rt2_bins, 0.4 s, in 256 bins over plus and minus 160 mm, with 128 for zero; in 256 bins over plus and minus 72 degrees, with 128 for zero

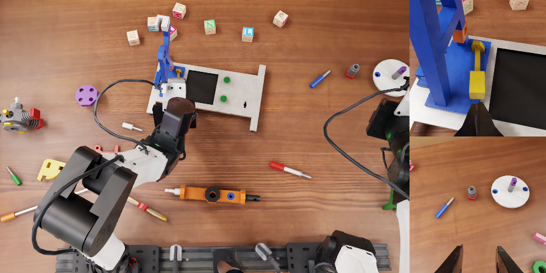R 299 -342 235, 75 -23 -62, -29 -96 0, 27. L 400 109 65, 85 -2 -52, -2 -100 1, 0. Camera 37 35 886, 30 0 -95, -1 -100 -1

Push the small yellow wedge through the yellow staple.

0 128 128 128 128 128 128 184 127 128 127 128 128 128 255
